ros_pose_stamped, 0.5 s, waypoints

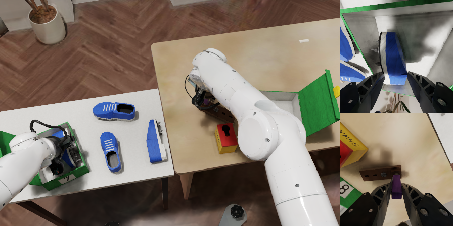R 617 -151 75, 20 -13 -97, 65 76 4, 20. L 515 373 50, 46 -3 -89, -28 94 -18, 50. Camera 41 62 1051, 48 -6 -88, -13 -99 0
right_pose: {position: {x: 0.6170, y: -0.1509, z: 0.0747}, orientation: {x: 0.349, y: 0.929, z: -0.025, w: 0.119}}
right_gripper: {position: 0.0198}
left_pose: {position: {x: 0.5154, y: 0.3731, z: 0.0504}, orientation: {x: -0.160, y: 0.958, z: -0.054, w: 0.233}}
left_gripper: {position: 0.0501}

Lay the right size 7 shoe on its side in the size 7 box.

right_pose: {position: {x: 0.6170, y: -0.1509, z: 0.0747}, orientation: {x: 0.349, y: 0.929, z: -0.025, w: 0.118}}
right_gripper: {position: 0.0495}
left_pose: {position: {x: 0.5155, y: 0.3730, z: 0.0505}, orientation: {x: -0.160, y: 0.958, z: -0.054, w: 0.233}}
left_gripper: {position: 0.0651}
